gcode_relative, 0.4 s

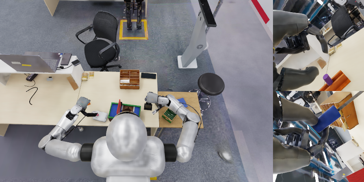R 488 -146 177, 73 7 -68, -5 100 5, 18, tips 38 138 84, 42 166 117, 15 109 55, -1 115 59, -24 114 57. L 429 384 166, 36 26 -90, -86 47 -21, 36, tips 42 -118 95, 44 -152 129, 17 -105 64, 1 -110 63, -23 -110 63. Camera -118 -38 1402, 48 0 -88, 1 -100 0

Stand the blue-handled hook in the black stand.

T1 G91 G1 X-0.1 Y-0.4 Z-4.9 A0.0 B0.0 C0.0 S0.0
T2 G91 G1 X0.0 Y0.0 Z0.0 A0.0 B0.0 C0.0 S40.1
